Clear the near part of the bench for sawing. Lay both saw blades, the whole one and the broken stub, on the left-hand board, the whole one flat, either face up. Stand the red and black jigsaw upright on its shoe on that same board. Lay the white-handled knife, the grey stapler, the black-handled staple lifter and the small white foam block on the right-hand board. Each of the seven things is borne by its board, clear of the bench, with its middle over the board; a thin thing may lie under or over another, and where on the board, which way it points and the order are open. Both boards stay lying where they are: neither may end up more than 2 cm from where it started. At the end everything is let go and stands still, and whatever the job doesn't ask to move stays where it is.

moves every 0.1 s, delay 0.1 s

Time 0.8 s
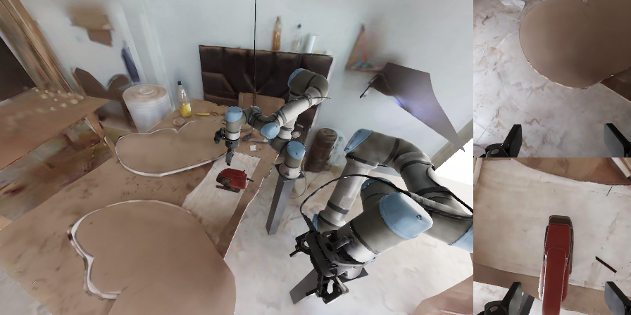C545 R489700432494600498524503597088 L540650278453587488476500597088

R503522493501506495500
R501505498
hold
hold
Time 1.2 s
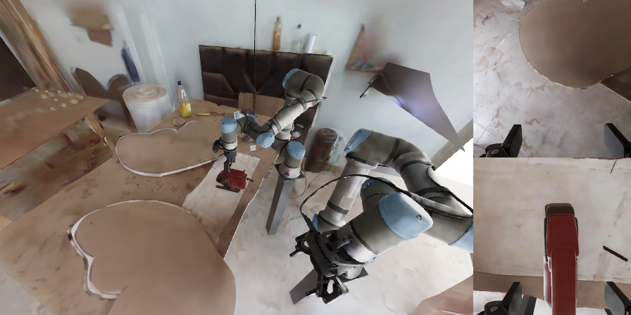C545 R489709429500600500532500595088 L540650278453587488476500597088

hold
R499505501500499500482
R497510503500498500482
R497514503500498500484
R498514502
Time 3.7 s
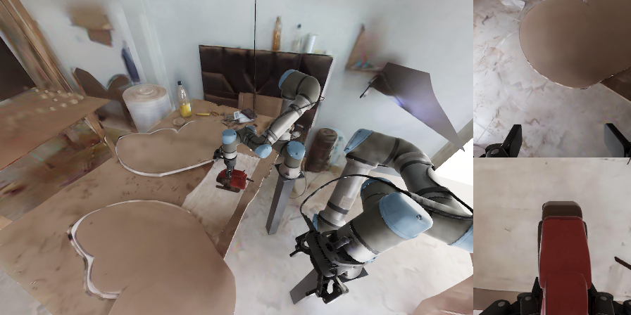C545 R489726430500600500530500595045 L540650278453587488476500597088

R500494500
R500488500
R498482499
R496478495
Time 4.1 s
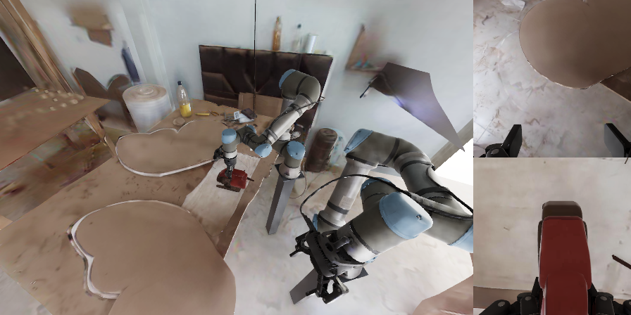C545 R489725431501600500530499595045 L540650278453587488476500597088

R495478491
R495485492
R497492496
R499497500
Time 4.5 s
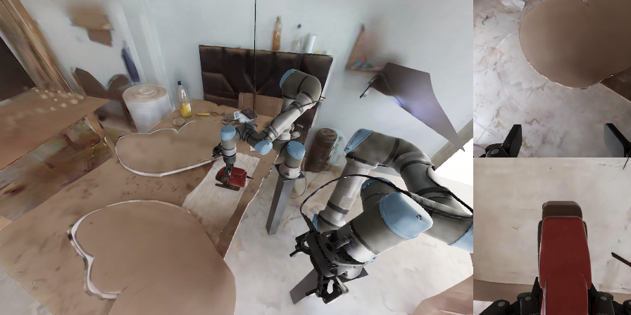C545 R488719428501600500530500595045 L540650278453587488476500597088

R499497500
R499497500
R499498500
R499498499
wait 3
R497499497
R491495490500497500490
R482491479500494500490
R474487467500489500490
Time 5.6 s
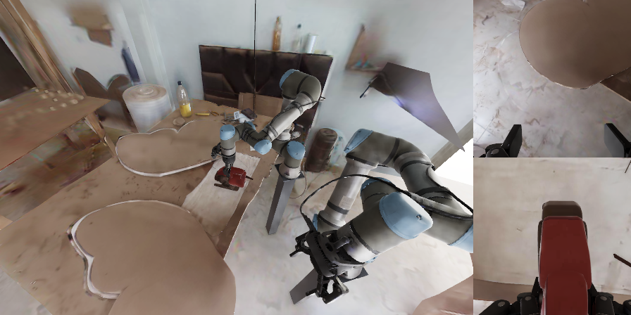C545 R486717426500600500528500596045 L540650278453587488476500597088

R467485456500487500490
R461483447500484500490
R457483438500482500490
R456484431500480501490
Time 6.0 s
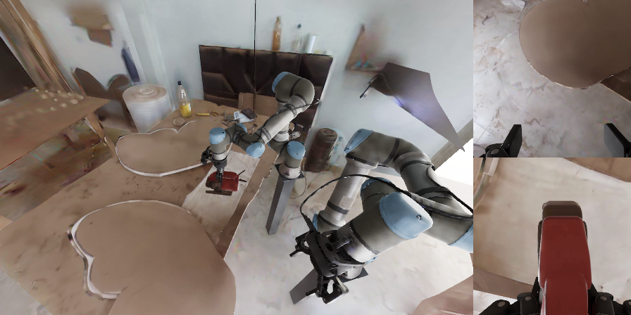C545 R474711410500600499512501599045 L540650278453587488476500597088

R456486424500478501490
R458489421500477500490
R460492418500477500490
R465497417500477500490
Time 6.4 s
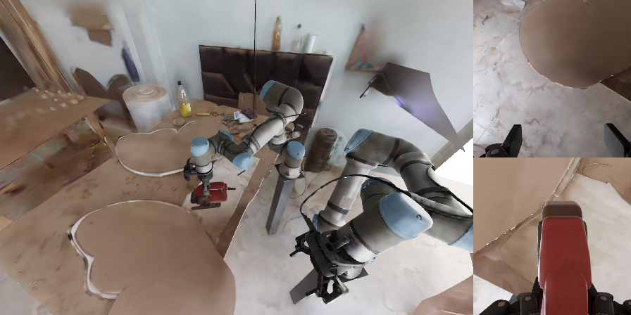C545 R458705383499600499485501599045 L540650278453587488476500597088

R470501418499477501490
R475504421500477500490
R481507426500479500490
R486509431500480500490
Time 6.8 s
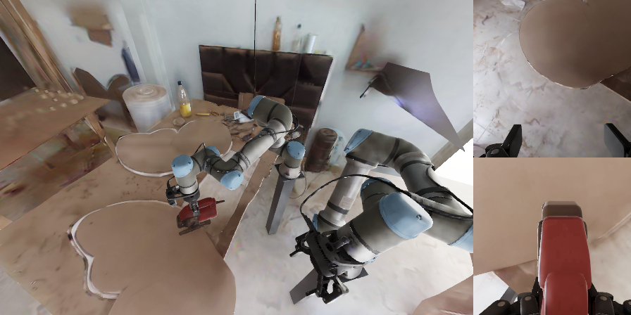C545 R447704354498600497458502591045 L540650278453587488476500597088

R491512441500482500490
R494511449500484500490
R497511459500488500490
R498509470500491500490
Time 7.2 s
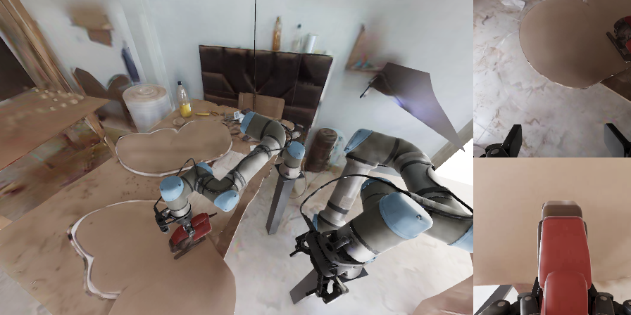C545 R444707334499600497441502580045 L540650278453587488476500597088

R500507482500494500490
R500504492
R501503498
R500502500
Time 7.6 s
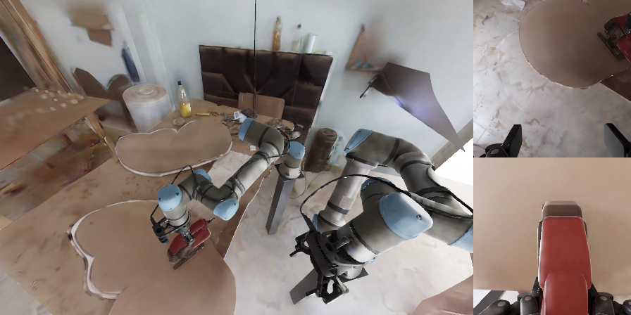C545 R444709326499600496434502575045 L540650278453587488476500597088

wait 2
R500507500
R500513500
R500515500
R500513500
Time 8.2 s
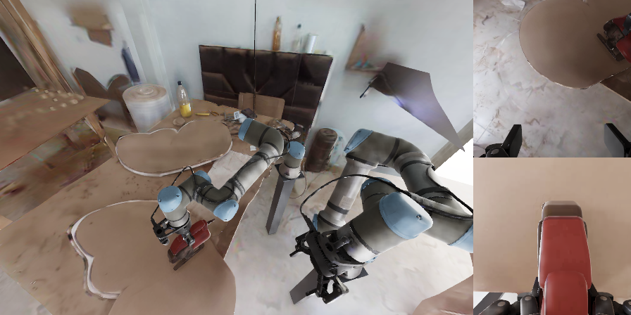C545 R444711326499600496434502575045 L540650278453587488476500597088

R500509500
R500508500
R500505500500500500525
R500503500500500500525
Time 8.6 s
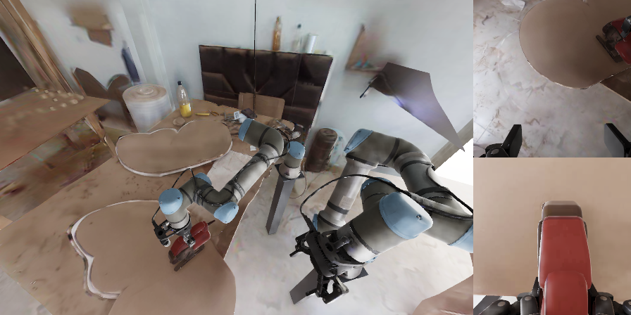C545 R443714326499600496434502575045 L540650278453587488476500597088

R500501501500500500525
R501501501501500499518
R501497501501500499512
R501492501501500500506
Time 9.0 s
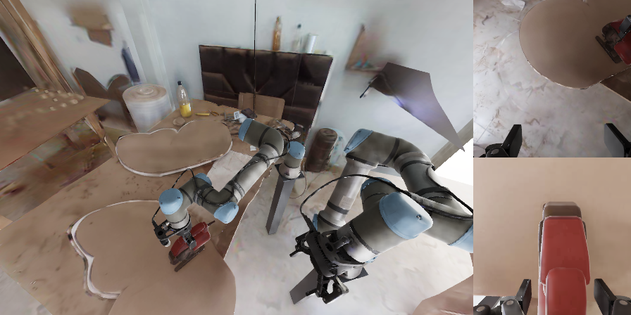C545 R443714326499600496434502575070 L540650278453587488476500597088

R501485501500500500505
R500477501
R500466500
R500461501
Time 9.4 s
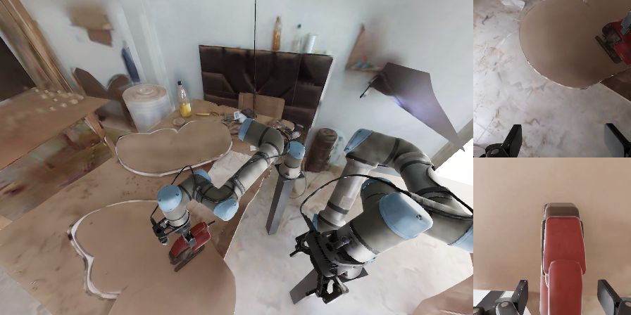C545 R444708326499600496434502575076 L540650278453587488476500597088

R502467504
R503475508
R503490507
R501494504
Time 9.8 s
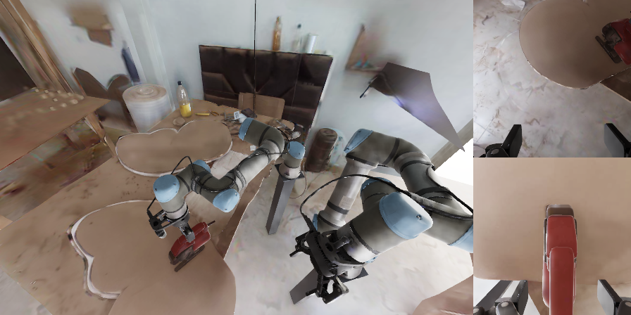C545 R444696327499600496434502575076 L540650278453587488476500597088

R500501501
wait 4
R498501504
R492501515500502500500
R484503531500503500500
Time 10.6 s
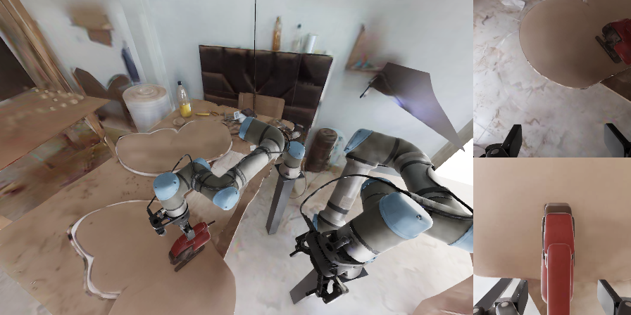C545 R444696329499600496434502575076 L540650278453587488476500597088

R475504549500504500500
R470506566501505500500
R466508584501507500500
R467510600501508500500
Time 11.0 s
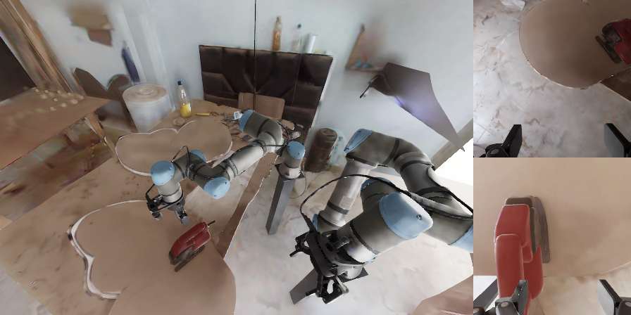C545 R435698347499600497438502578076 L540650278453587488476500597088

R470513614500508500500
R478516626500509500500
R487518636500510500500
R500521644501511500500
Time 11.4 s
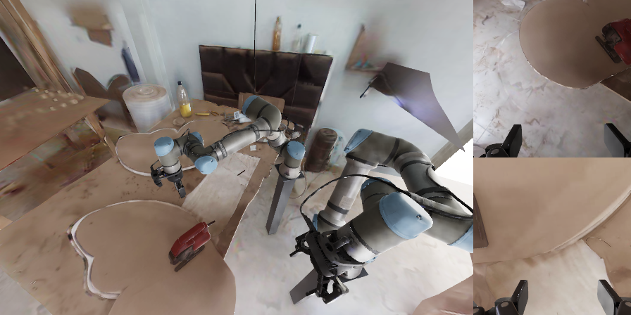C545 R425703389499600497447501585076 L540650278453587488476500597088

R514523649501511500500
R530526650501511500500
R524516596500507500500
R534519593500508500500
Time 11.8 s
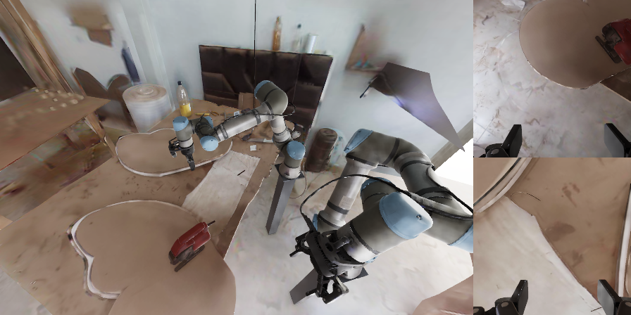C545 R429711435499600499457501590076 L540650278453587488476500597088

R547523599500509500500
R545521590501508500500
R552520582501507500500
R565524583501508500500
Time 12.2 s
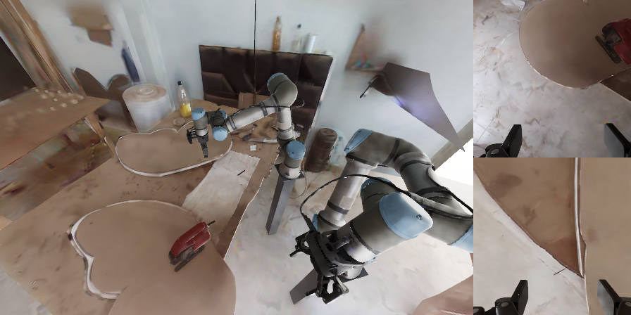C545 R445719472499600499467500595076 L540650278453587488476500597088

R596535609500511499500
R601534592500511500500
R604534578500511499500
R604533562500510500500
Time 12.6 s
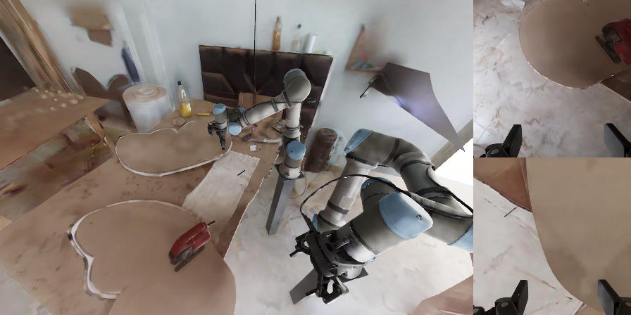C545 R476730505499600500480500598076 L540650278453587488476500597088

R600531549500509499500
R594529535500508500500
R583526524500507499500
R572522516501506500500
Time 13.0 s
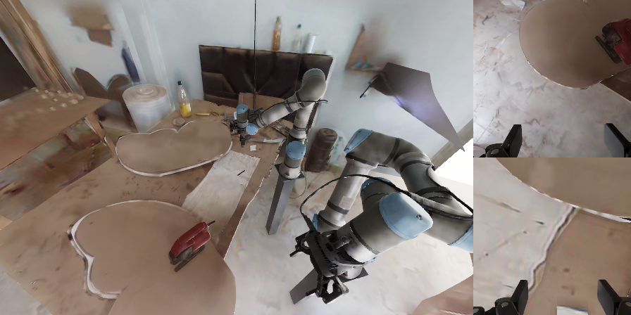C545 R512741523500600500491500600076 L540650278453587488476500597088

R558518510500505500500
R543513506500504500500
R526509503
R511504501
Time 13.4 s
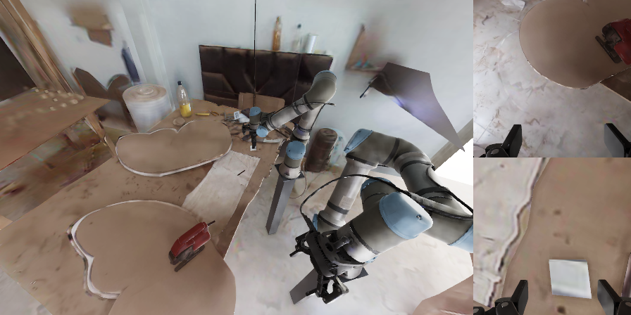C545 R532747526500600500497500600076 L540650278453587488476500597088

R503501500
hold
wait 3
R498505503501500499500
R497509507502499499500
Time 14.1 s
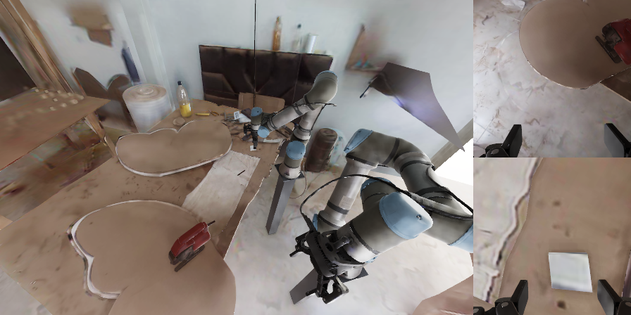C545 R533748526500600500497500600076 L540650278453587488476500597088

R496514508
R497514507502498500500
R499514503
R500512501
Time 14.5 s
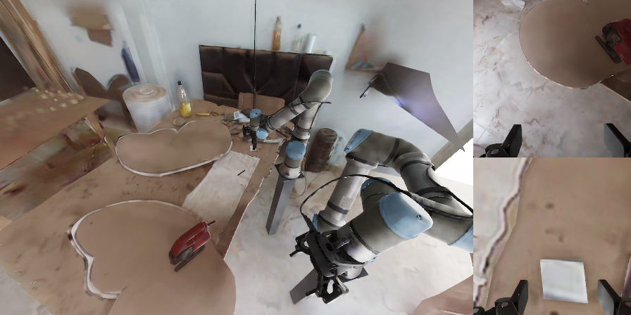C545 R532752529501600502496498600076 L540650278453587488476500597088

R500509500
R500506500
R500503500
hold
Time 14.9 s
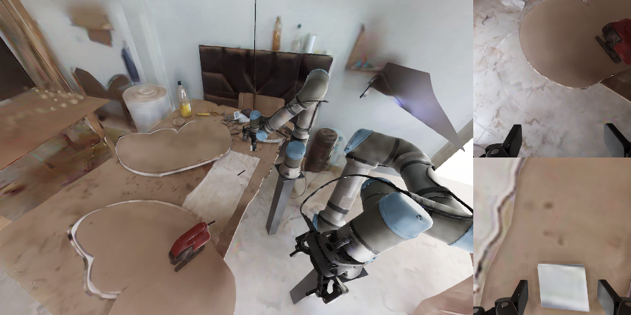C545 R532755529501600503495498600076 L540650278453587488476500597088

R500501500500500500468
R500500500500500500468
R500500500500500500471
R500500500500500499487
